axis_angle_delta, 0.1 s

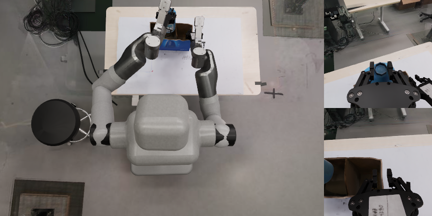R 557 -169 208, 83 0 -56, 0 -100 0, 20. L 569 -30 377, 88 -28 -37, -30 -95 0, 26. Camera -10 7 1323, 13 -1 -99, 1 -100 1

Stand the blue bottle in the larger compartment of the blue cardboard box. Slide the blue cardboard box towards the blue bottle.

right position: -0.5 -1.5 0.1; rotation: -0.51 -0.55 0.66 0.8; gripper: 2.1
left position: 0.2 0.9 -1.6; rotation: 0.40 0.91 0.11 0.1; gripper: 1.6
